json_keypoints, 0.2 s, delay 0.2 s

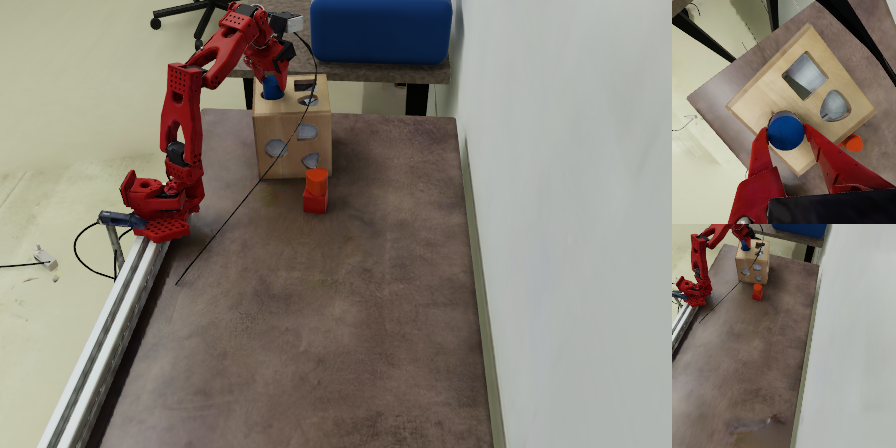R 120 242 163, 17 29 -94, 88 -47 1, 35. Camera 341 -739 728, -8 74 -67, 99 11 -1
{"arm": {"points": [99.7, 207.4, 276.1, 95.2, 255.1, 162.6, 144.1, 229.1, 163.3]}}

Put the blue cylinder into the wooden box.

{"arm": {"points": [103.5, 206.1, 275.5, 89.4, 258.4, 161.8, 157.1, 222.5, 162.7]}}
